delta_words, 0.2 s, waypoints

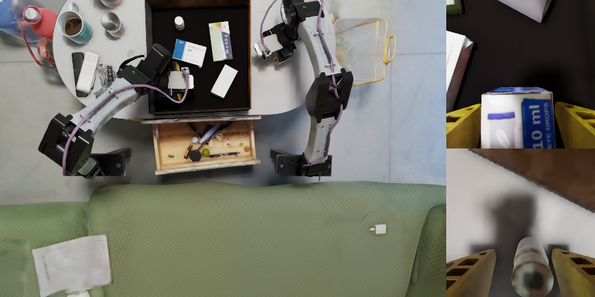R 246 1078 255, -28 94 -22, -48 6 87, 60. L -80 1052 133, 49 87 1, 4 -1 -100, 70. Camera 1101, 7 99 -8, 100 -7 0

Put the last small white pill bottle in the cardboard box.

R left 5 up 12 away 4 tipaway 2 tipleft 1 close 9 L close 1
